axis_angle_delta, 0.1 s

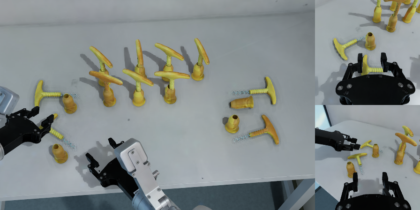R 504 102 104, 75 62 -24, 64 -77 -1, 47. L 602 248 80, 77 -46 -45, -52 -85 0, 33. Camera 149 1 870, 52 -1 -85, -1 -100 1

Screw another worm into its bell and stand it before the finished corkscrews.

right position: -0.2 5.5 -1.8; rotation: 0.02 -0.11 0.99 4.7; gripper: 4.8
left position: -1.9 3.0 -0.4; rotation: 0.25 0.44 -0.86 2.3; gripper: 3.2
